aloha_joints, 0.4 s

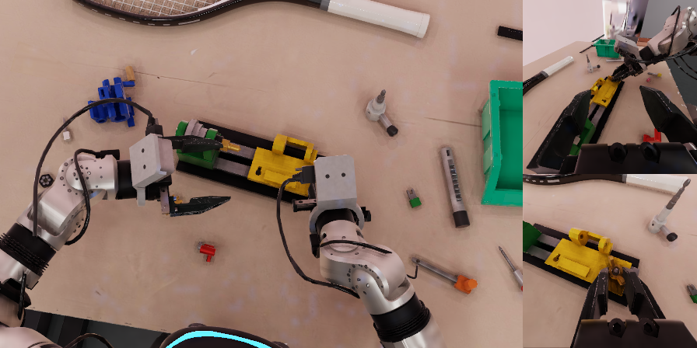R joints -37 -28 26 -12 70 56 -46, 341 -53 43, 72 23 -66, 31 -95 1, 19. L joints -28 62 -25 -2 -54 5 -49, 296 86 137, 35 -92 -20, -93 -36 2, 68. Camera 81 -19 936, 27 6 -96, 22 -98 0
[-0.486, 1.089, -0.433, -0.040, -0.944, 0.088, -0.847, 0.84, -0.642, -0.481, 0.457, -0.213, 1.220, 0.986, -0.795, 0.23]

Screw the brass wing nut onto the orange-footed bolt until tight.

[-0.486, 1.089, -0.433, -0.040, -0.944, 0.088, -0.847, 0.84, -0.623, -0.419, 0.440, -0.224, 1.225, 0.980, -0.904, 0.00]
